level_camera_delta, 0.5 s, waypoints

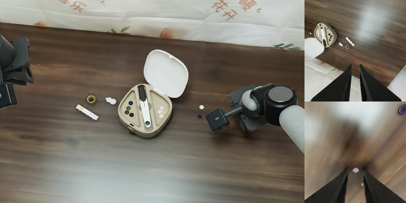R 229 1106 459, 0 100 1, -38 -1 92, 28. L -259 887 462, 29 96 -3, -95 28 -16, 14. Camera 1118, 0 91 42, 100 0 0

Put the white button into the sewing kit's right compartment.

R500495500500500501478 L500500500500500500501
